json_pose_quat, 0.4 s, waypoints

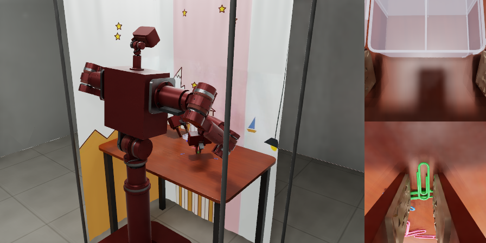R 414 -71 15, 17 25 -95, -82 57 1, 13. L 559 160 21, -2 -53 -85, -100 9 -3, 64. Camera -1024 -1142 861, 72 60 -34, 64 -77 0
{"right": {"position": [0.414, -0.071, 0.015], "rotation": [0.133, -0.456, 0.877, 0.072], "gripper": 0.013}, "left": {"position": [0.559, 0.160, 0.021], "rotation": [0.194, 0.646, -0.712, 0.197], "gripper": 0.064}}

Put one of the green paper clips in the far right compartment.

{"right": {"rotation": [0.134, -0.456, 0.877, 0.072], "gripper": 0.001}, "left": {"gripper": 0.051}}
